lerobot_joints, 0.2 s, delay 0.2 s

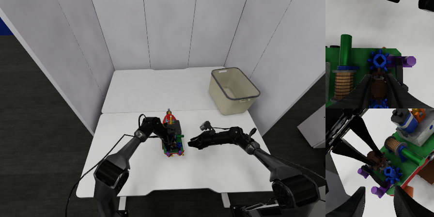R joints 11 91 -59 63 55 -60, 310 -75 228, 18 81 -56, 68 -51 -52, 35. L joints -29 107 -91 -26 65 64, 333 16 197, 3 -47 -88, -100 -5 -1, 18. Camera -45 70 929, 65 0 -76, -3 -100 -3
{"right_j1.pos": 11.4, "right_j2.pos": 90.6, "right_j3.pos": -59.0, "right_j4.pos": 62.7, "right_j5.pos": 55.4, "right_j6.pos": -59.6, "right_grip.pos": 35, "left_j1.pos": -29.1, "left_j2.pos": 107.4, "left_j3.pos": -91.4, "left_j4.pos": -25.5, "left_j5.pos": 64.6, "left_j6.pos": 63.8, "left_grip.pos": 18}

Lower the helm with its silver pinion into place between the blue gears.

{"right_j1.pos": 10.9, "right_j2.pos": 90.0, "right_j3.pos": -57.7, "right_j4.pos": 58.2, "right_j5.pos": 51.7, "right_j6.pos": -55.9, "right_grip.pos": 35, "left_j1.pos": -29.0, "left_j2.pos": 107.5, "left_j3.pos": -91.7, "left_j4.pos": -25.6, "left_j5.pos": 65.0, "left_j6.pos": 63.8, "left_grip.pos": 30}
